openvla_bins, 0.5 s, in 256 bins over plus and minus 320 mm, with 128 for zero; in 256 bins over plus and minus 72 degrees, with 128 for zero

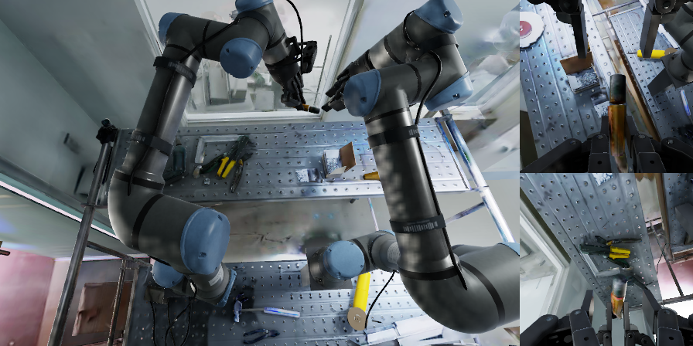R 193 -204 723, -44 27 85, -30 85 -43, 50. L 121 -205 762, 45 52 73, -29 85 -43, 18. Camera 1531, 0 -46 -89

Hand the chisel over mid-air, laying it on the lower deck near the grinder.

127 128 127 128 128 128 145 129 128 127 128 128 128 1
